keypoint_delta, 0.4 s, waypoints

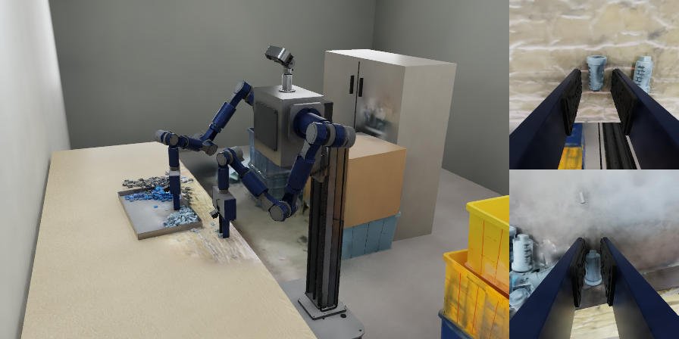R -340 837 1821, 0 100 0, -15 0 99, 14. L -118 841 1584, -1 100 0, -38 0 92, 29. Base. Head 0 54. Camera 857, 0 34 94, 100 0 0

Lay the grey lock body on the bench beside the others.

R504448501502498503506500476 L499454500495497517498503509 B500500500 E500499
